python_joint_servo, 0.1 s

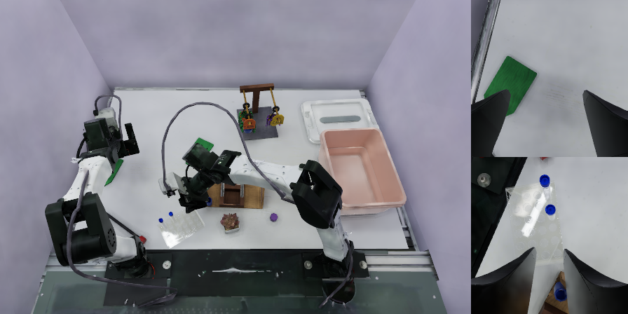R joints 61 116 91 -32 -38 -41, 163 159 102, -32 68 -66, 91 41 -2, 34. L joints 14 80 50 -10 0 0, 365 404 120, 74 21 -64, 27 -96 0, 92. Camera -174 6 948, 52 0 -86, 0 -100 0
right.servo_j([1.058, 2.032, 1.590, -0.552, -0.661, -0.718])
right.gripper.move(0.034)
left.servo_j([0.248, 1.393, 0.867, -0.177, -0.005, -0.004])
left.gripper.move(0.092)

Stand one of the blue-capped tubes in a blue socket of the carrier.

right.servo_j([1.087, 2.105, 1.674, -0.572, -0.705, -0.800])
left.servo_j([0.251, 1.397, 0.877, -0.177, -0.008, -0.004])
